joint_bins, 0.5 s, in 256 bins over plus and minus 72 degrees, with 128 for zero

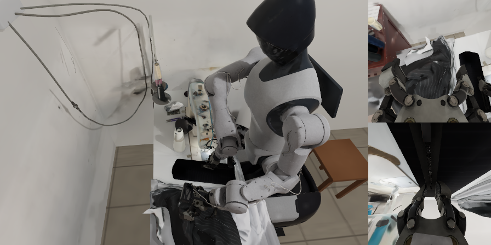R joints -174 117 127 -84 -46 -33 47, 289 78 20, 37 -7 -93, 20 98 0, 22. L joints 83 -84 -117 -117 61 -35 -70, 455 351 225, 78 -21 -59, -27 -96 -1, 121. Camera 476 669 1108, -5 -65 -75, -100 9 -1

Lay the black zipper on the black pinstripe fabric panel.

128 128 128 128 128 128 129 78 128 128 128 128 128 128 128 255
